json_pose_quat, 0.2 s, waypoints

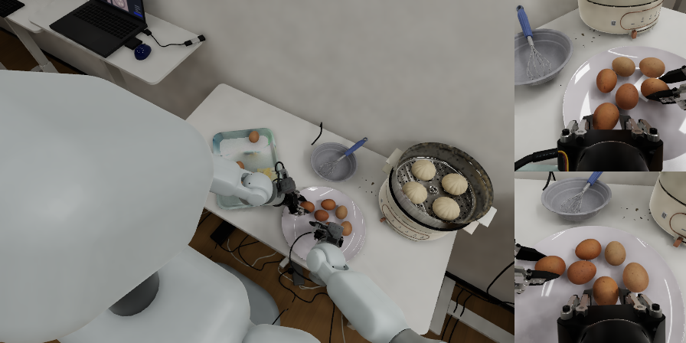R 475 -217 29, 63 8 -77, 14 -99 0, 41. L 509 -109 31, 43 -48 -76, -75 -67 0, 45. Camera 31 -186 1071, 42 26 -87, 53 -85 0
{"right": {"position": [0.475, -0.217, 0.029], "rotation": [0.021, -0.939, -0.065, -0.337], "gripper": 0.041}, "left": {"position": [0.509, -0.109, 0.031], "rotation": [0.142, 0.858, -0.383, 0.313], "gripper": 0.045}}

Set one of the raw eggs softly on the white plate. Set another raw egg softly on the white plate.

{"right": {"position": [0.476, -0.216, 0.029], "rotation": [0.022, -0.939, -0.065, -0.338], "gripper": 0.033}, "left": {"gripper": 0.037}}
